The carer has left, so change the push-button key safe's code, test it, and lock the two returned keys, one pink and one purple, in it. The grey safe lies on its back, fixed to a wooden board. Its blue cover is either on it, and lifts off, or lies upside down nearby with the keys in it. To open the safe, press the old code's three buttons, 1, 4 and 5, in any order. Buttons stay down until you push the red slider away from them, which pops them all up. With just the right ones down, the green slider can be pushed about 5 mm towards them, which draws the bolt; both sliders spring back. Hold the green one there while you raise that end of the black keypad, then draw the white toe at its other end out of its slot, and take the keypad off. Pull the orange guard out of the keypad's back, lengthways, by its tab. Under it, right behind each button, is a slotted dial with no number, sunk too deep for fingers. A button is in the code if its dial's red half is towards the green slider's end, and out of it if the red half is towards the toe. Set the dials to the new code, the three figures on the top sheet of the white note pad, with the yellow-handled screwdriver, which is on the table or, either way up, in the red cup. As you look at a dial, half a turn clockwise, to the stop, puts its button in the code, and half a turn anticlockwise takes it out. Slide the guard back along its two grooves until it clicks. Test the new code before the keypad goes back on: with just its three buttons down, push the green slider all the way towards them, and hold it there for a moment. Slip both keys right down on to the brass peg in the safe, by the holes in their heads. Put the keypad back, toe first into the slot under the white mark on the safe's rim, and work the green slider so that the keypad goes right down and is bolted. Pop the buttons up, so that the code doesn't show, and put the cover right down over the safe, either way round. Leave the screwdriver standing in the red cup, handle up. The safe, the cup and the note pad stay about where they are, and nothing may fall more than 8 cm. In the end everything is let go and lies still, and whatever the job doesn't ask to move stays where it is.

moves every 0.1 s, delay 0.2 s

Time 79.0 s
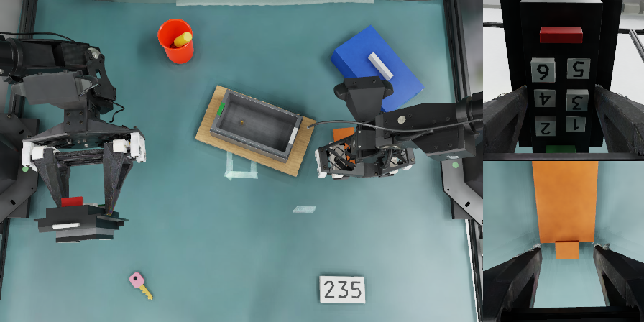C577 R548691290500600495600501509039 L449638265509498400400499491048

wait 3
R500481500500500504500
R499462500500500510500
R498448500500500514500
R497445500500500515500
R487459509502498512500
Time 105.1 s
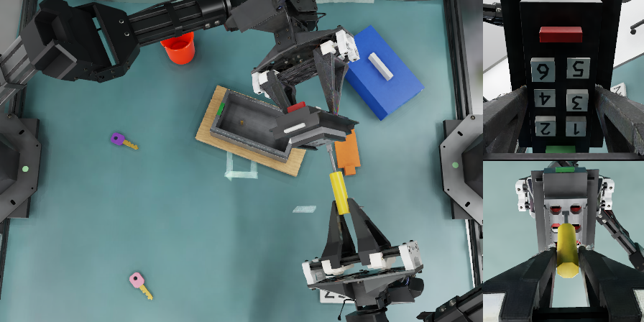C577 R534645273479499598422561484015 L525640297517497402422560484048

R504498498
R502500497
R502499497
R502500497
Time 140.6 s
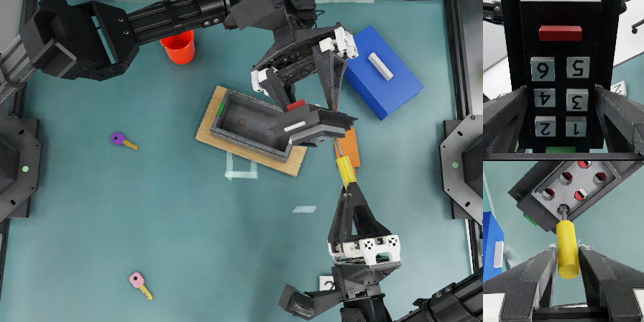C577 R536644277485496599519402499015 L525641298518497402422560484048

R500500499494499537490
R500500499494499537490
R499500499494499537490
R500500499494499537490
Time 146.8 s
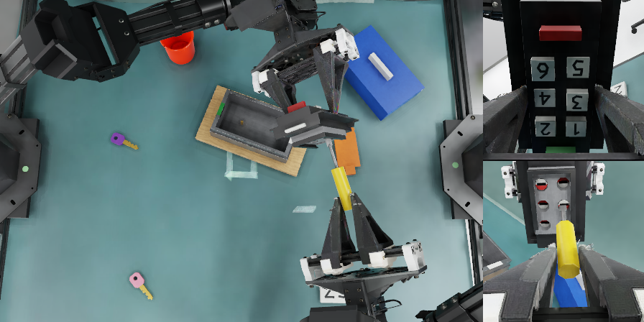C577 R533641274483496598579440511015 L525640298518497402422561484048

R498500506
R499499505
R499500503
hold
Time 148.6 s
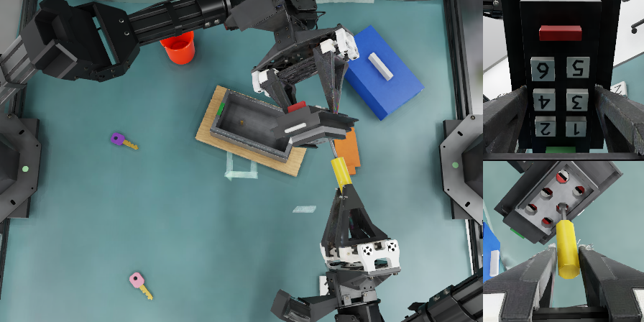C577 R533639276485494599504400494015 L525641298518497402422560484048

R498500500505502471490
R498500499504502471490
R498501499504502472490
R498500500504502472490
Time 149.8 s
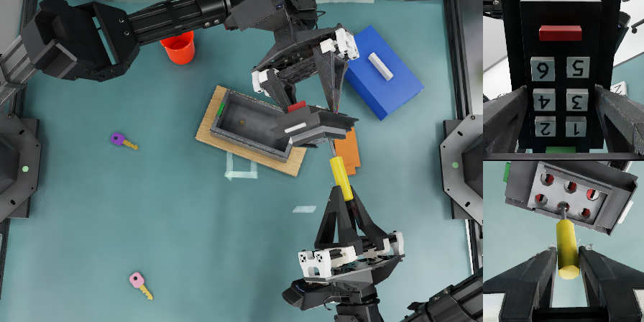C577 R532638276482493598413454481015 L525641298518497402422560484048

R498503500505502470490
R499503500505502470490
R499502500505502470490
R499503500505502470490
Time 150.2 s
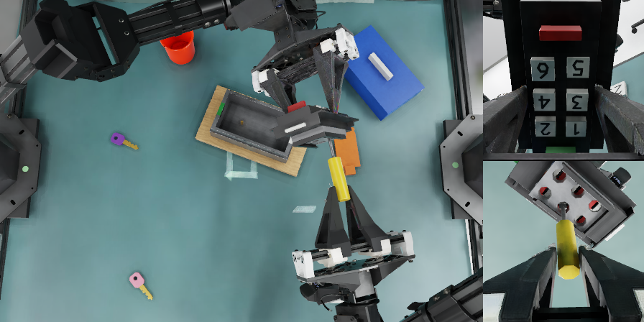C577 R531638276481493598402490481015 L525641298518497402422560484048

R500503500505502470490
R500503500505502470490
R500503500505502469490
R500503500505502469490
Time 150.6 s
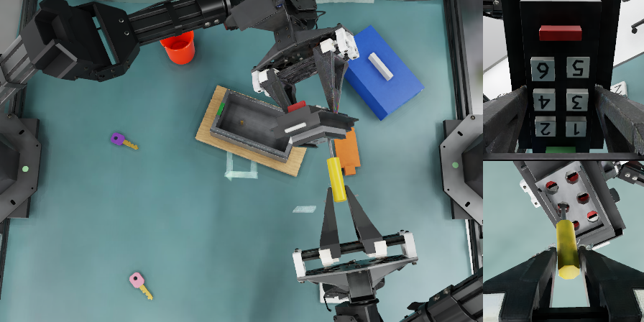C577 R531638276481494598404522483015 L525641298518497402422560484048

R500503500505502469490
R501504500505502469490
R501503500505502469490
R501503500505502469490
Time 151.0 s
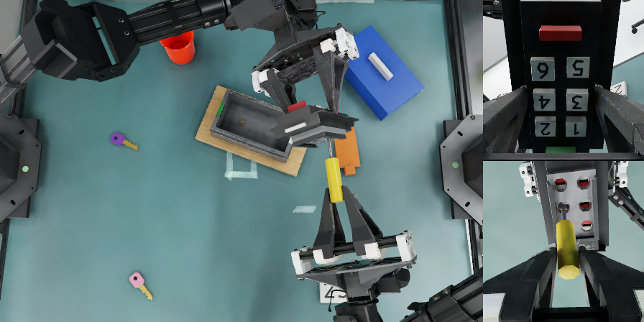C577 R530639276480495598419557487015 L525641298518497402422560484048

R501503500503502480490
R502502500502501490490
R502502500501501494490
R501502500501501495490
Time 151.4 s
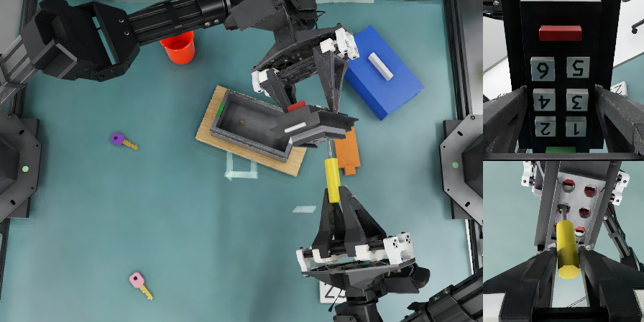C577 R530639276480495598436577491015 L525640298518497402422561484048

R501502500499501502490
R502501500498500509490
R501501500497500515490
R501501500497499517490
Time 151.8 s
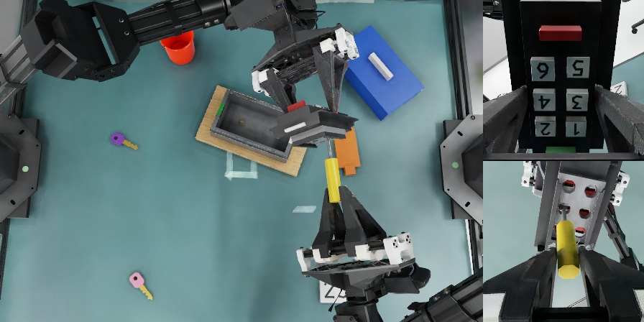C577 R530639276481495598433574490015 L525641298518497402422561484048

R502500493498497511490
R504500487499495504490
R505500481500494501490
R505500477500492500490
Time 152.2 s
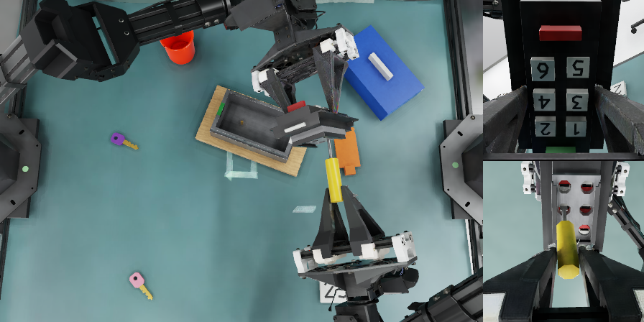C577 R530639275480495598423563488015 L525641298518497402422560484048

R504500484500494500490
R497503491499498501490
R492505497
R490506497499501502490
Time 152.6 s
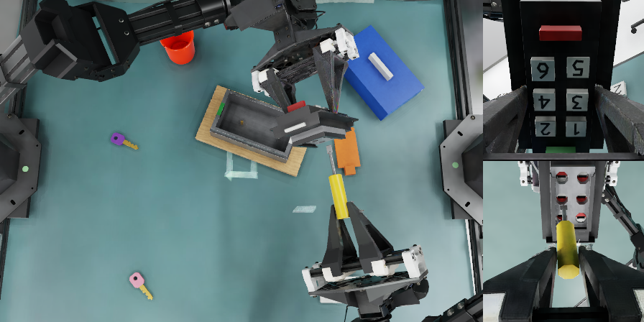C577 R532639270474495597424563483015 L525641298518497402422560484048

R492506498
R492506497
R491506497499501501490
R490506497
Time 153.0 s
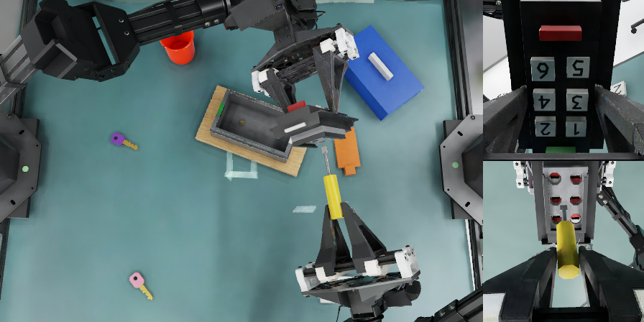C577 R530640270476496597423561484015 L525641298518497402422560484048

R490507497499501501490
R491506497
R494505497
R496503497
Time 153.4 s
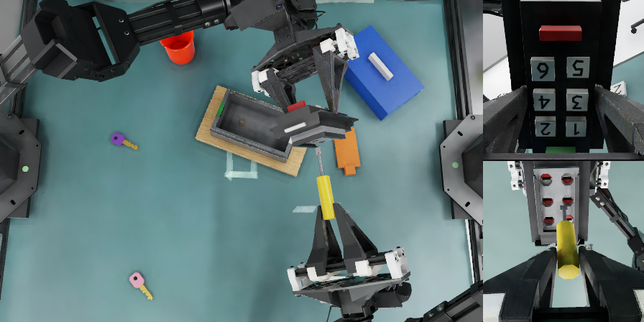C577 R527642270478497598422561485015 L525641298518497402422560484048

R497502497
R497502496
R497502496
R497502496
R498501497
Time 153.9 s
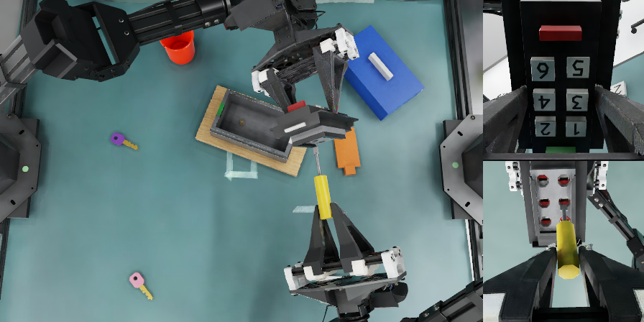C577 R527642270478497598422560485015 L525641298518497402422560484048

R499500498
hold
hold
R499500502500501500490
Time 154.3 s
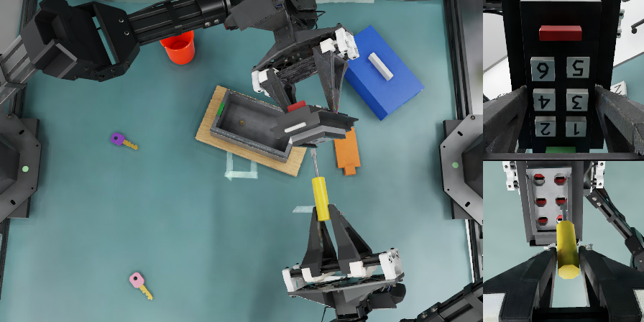C577 R526642270478497598422560484015 L525641298518497402422560484048

R499500505500502500490
R499500505
R499500507500503500490
R498500509500503500490
R499500508
R500500505
R500500503
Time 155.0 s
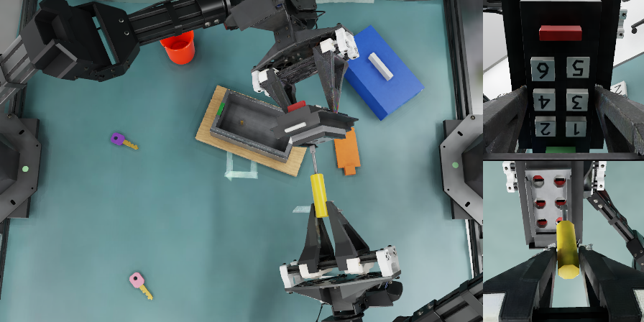C577 R526642272480497598421560486015 L525641298518497402422560484048

R500500503
R500500503
R500500502
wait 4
R502499501
R502499501501501500490
hold
hold
hold
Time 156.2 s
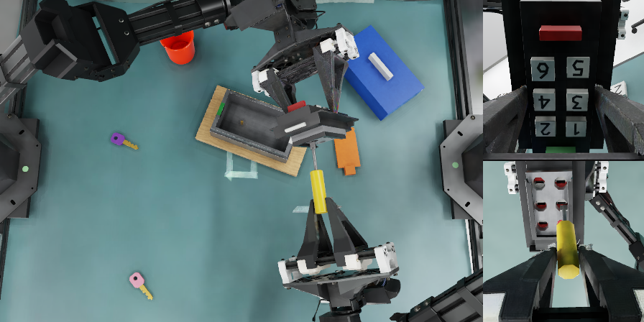C577 R526642272481497598421560487015 L525641298518497402422560484048

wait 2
R500500502
R499500504500502500490
R499500506
R499500507500503500490
R499500504
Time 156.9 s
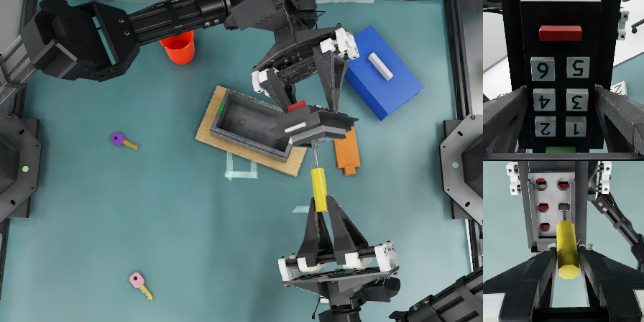C577 R526642274483496598421560489015 L525641298518497402422560484048

R499500502
R499500502
hold
hold
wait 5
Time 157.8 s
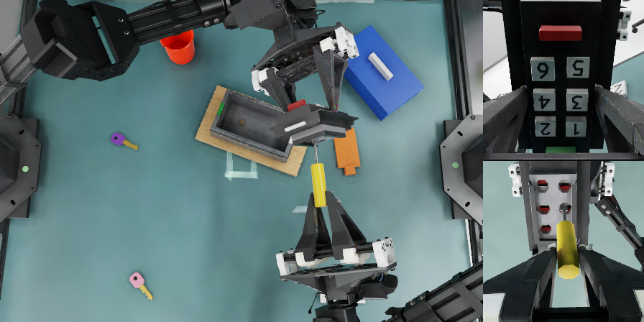C577 R526642274484496599421560490015 L525641298518497402422560484048

hold
hold
R499501500
R499502500499499500490
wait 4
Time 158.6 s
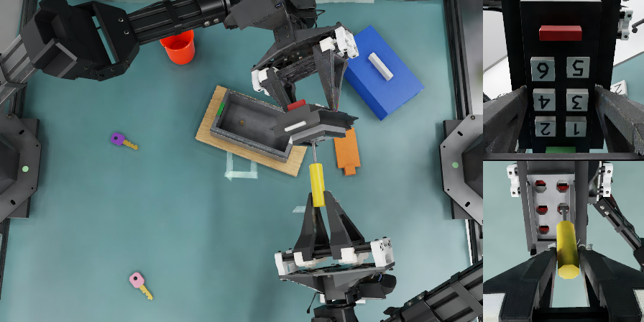C577 R525643275484497599421560490015 L525641298518497402422560484048

hold
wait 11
R499499500498499514490
R500499500496499528490
R500498500495499535490
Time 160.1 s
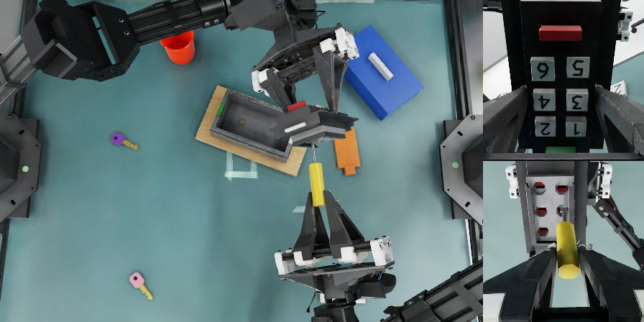C577 R525643275484497599419558489015 L525641298518497402422560484048

R500498500495499536490
R500499500495499536490
R500498500495499537490
R500498500495499537490
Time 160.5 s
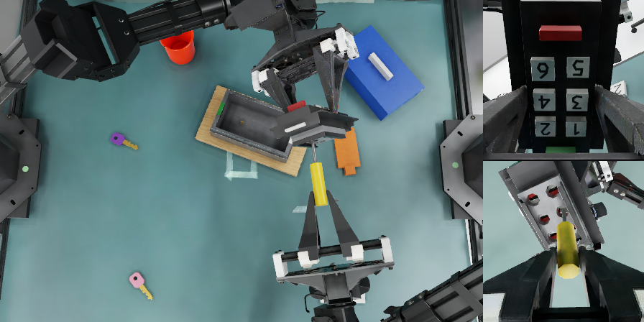C577 R526643275484496599402512485015 L525641298518497402422560484048

R501498500496499537490
R501498500495499538490
R501498500495499538490
R500498500495499538490
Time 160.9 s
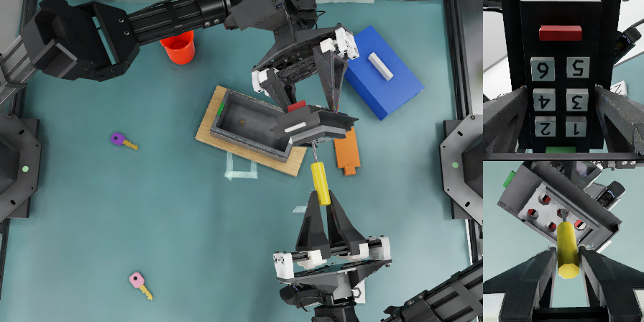C577 R526642275485496599408464484015 L525641298518497402422560484048

R501498500495499538490
R500498500495499538490
R501498500495499538490
R500498500495499538490
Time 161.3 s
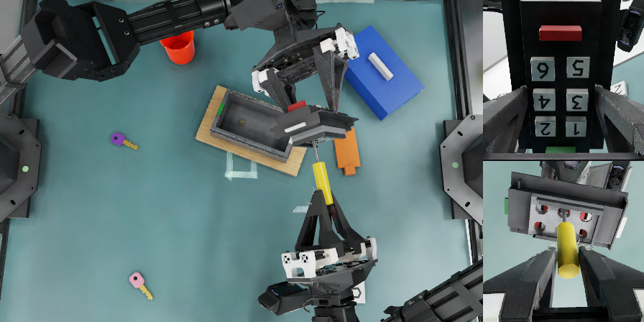C577 R526643275485495599431429486015 L525641298518497402422560484048

R501498500495499538490
R501499500495499539490
R501499500495499538490
R501499500495499538490
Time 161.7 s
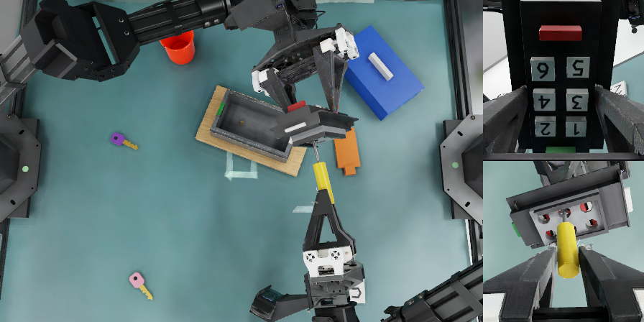C577 R527643275486495599478403492015 L525641298518497402422560484048

R501499500495499538490
R501499500495499538490
R501499500495500538490
R501500500494499538490
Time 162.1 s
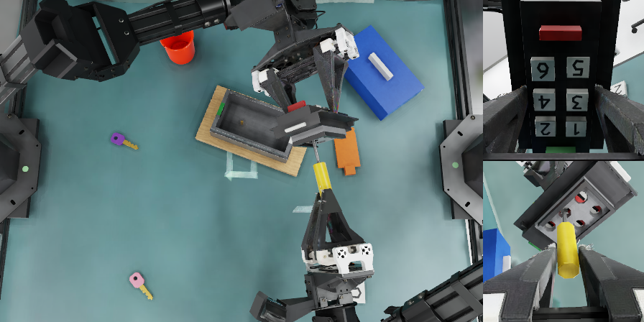C577 R527643275486495599525403499015 L525641298518497402422560484048

R500499500494499539490
R500499500494499539490
R500500500495499538490
R500499500495499538490
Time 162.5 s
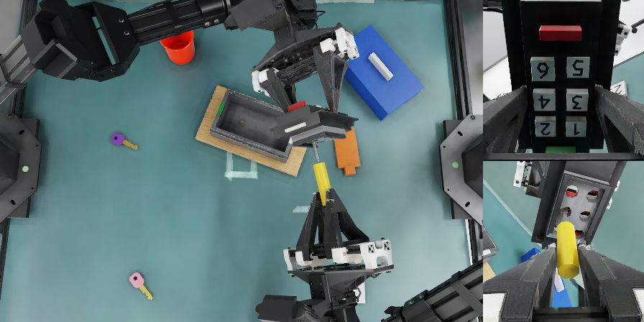C577 R527644275487496599568427506015 L525641298518497402422560484048

R500500500495499538490
R500499500496500524490
R500499500498500510490
R500499500499500504490
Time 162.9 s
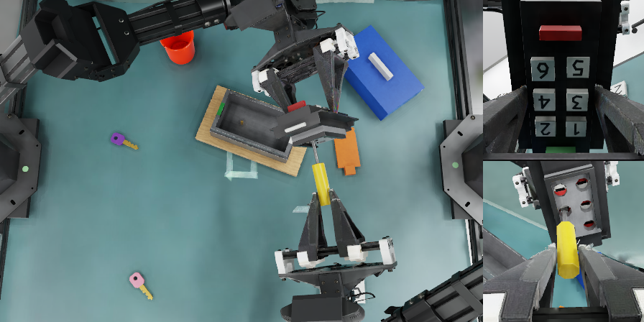C577 R527644275487497599590458511015 L525641298518497402422560484048

R500498500499500504490
R500498500500500496490
R500498500502501489490
R500498500502501484490
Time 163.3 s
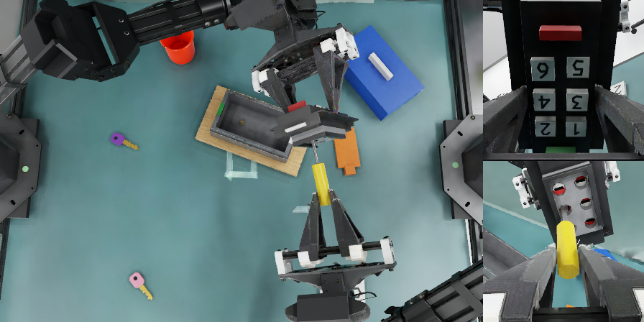C577 R527644275487498599591460511015 L525641298518497402422560484048

R500497500502501483490
R501497493502498489490
R503497487501496496490
R504497481500494500490
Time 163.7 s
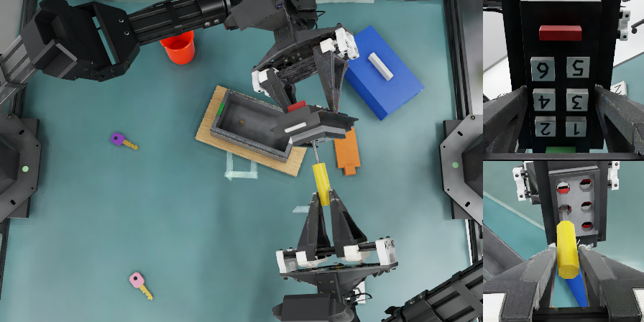C577 R527644275487497599582444509015 L525641298518497402422560484048

R505497478500493501490
R508497481500495500490
R511498485501497499490
R511498489
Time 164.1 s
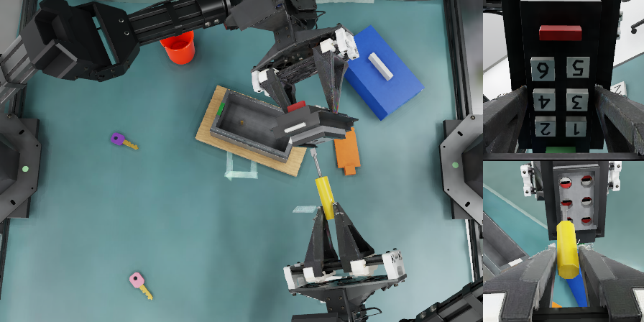C577 R529644269481498598580442514015 L525641298517497402422560484048

R508498493
R506498495
R506498495500499500490
R507498494
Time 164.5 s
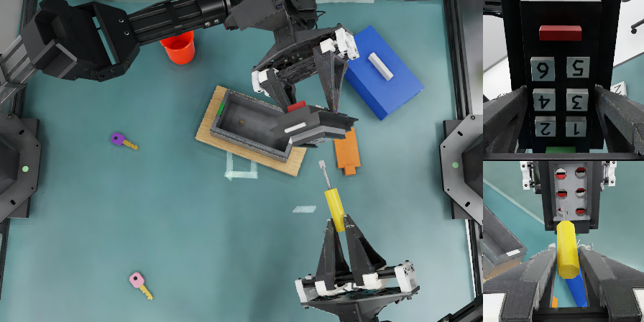C577 R532644266480498598579441515015 L525641298518497402422560484048

R508498493
R508498493501499500490
R506498494
R503498496
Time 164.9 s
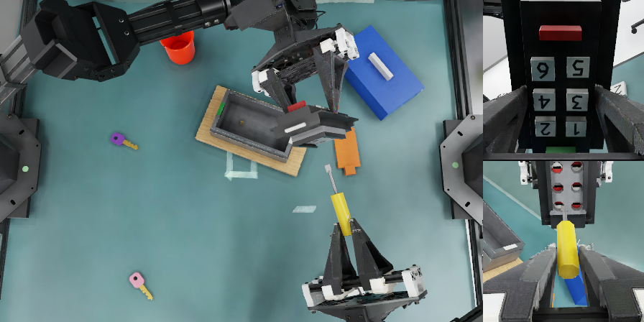C577 R534645265479498598578440515015 L525641298518497402422560484048

R502498498
R501498499
R501498499
R500498499
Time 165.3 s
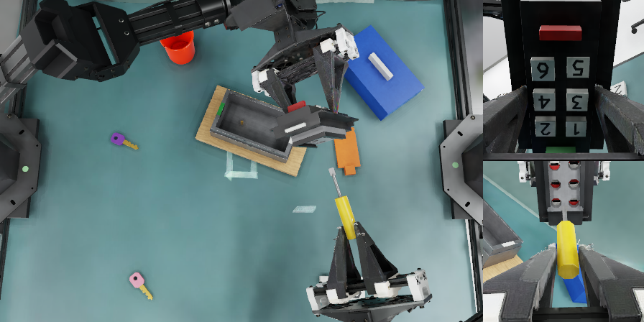C577 R535645264479498598578439515015 L525641298518497402422560484048

hold
hold
hold
hold
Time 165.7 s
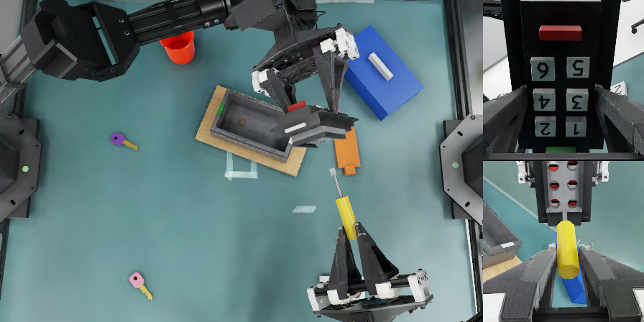C577 R535644264479497598578439515015 L525641298518497402422560484048

hold
L485499498500500503490
L469498496499501507490
L459494494499502509490
L468491498500501506490
L468493498500500506490
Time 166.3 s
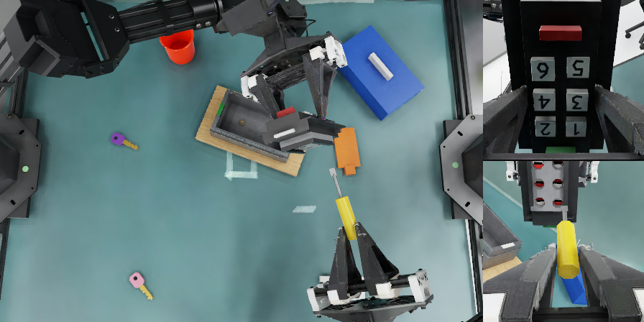C577 R535644263479497598578440515015 L517642295516497401417554485048

L464496495500501508490
L459495493499501509490
L469496495500501507490
L469497492500501507490
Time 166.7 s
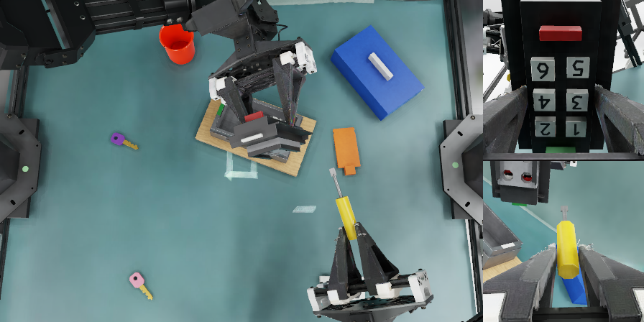C577 R535644263479497598578440515015 L508641293516497401413548485048

L465498488499501508490
L460498485499501509490
L471499489499501507490
R499500507496502497490 L471500489500501507490
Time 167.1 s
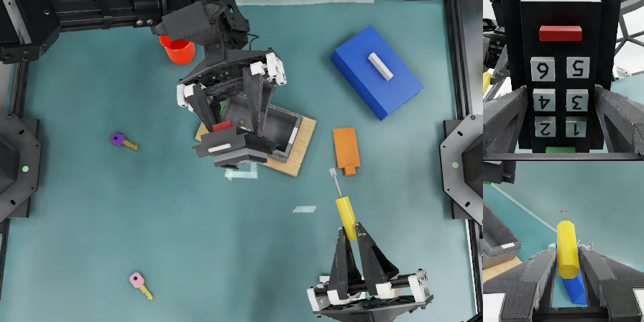C577 R535644263479497598578440515015 L495639288514498401409538486048

R497500514493504494490 L467501486499501509490
R495500520490506492490 L461500482499502510490
R496500518493506494490 L471501487499502507490
R496501518492505494490 L470502486499502508490
